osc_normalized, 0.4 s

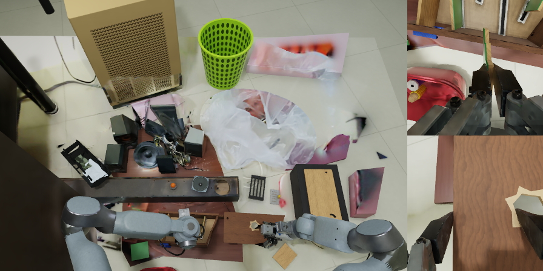R 320 -232 119, 1 57 -82, 100 -2 0, 69. L 278 88 182, 0 8 -100, 17 -98 -7, 6. Camera 74 -16 1528, 48 3 -88, 2 -100 -2

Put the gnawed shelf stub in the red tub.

[0.000, 0.000, 0.000, 0.000, 0.000, 0.000, 0.01, -0.258, 0.172, -0.001, 0.151, 0.015, 0.004, 1.00]
